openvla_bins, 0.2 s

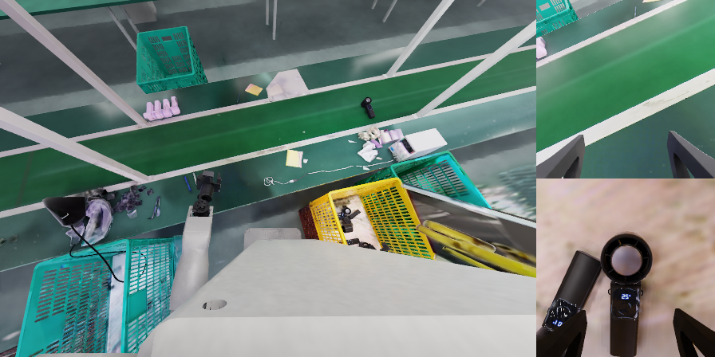R 680 494 1020, 21 18 96, 58 77 -27, 64. L -287 -26 770, -3 -75 66, 96 17 24, 61. Base. Camera 919, 1 -33 -94

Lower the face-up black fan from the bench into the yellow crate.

132 116 116 128 130 126 185 128 128 128 128 128 128 177 128 128 128
